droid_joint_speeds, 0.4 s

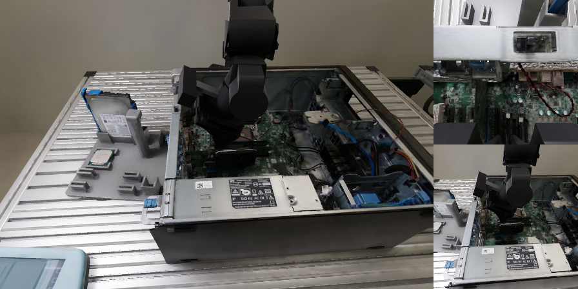R joints 21 124 105 -68 27 83, 411 120 78, 20 -40 -89, -89 -46 0, 17. Camera 747 245 451, -64 -26 -73, -39 92 2

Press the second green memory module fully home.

[0.00, 0.00, -0.03, 0.04, 0.00, 0.00, 0.77]
